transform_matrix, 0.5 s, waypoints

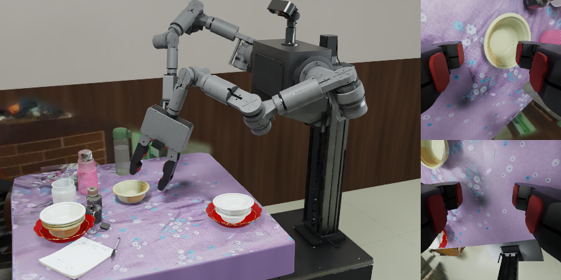R 444 -218 160, 14 30 -95, -41 -85 -33, 106. L 594 7 107, 29 -25 -93, 68 -63 38, 106. Camera 945 1678 881, -32 -88 -34, -94 34 0
right matrix: 0.900 -0.414 0.138 0.444 -0.436 -0.850 0.295 -0.218 -0.005 -0.326 -0.945 0.160; gripper: 0.106
left matrix: 0.676 0.679 0.286 0.594 0.737 -0.629 -0.247 0.007 0.012 0.377 -0.926 0.107; gripper: 0.106

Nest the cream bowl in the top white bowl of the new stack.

left matrix: 0.674 0.680 0.288 0.613 0.739 -0.629 -0.242 -0.003 0.017 0.376 -0.927 0.045
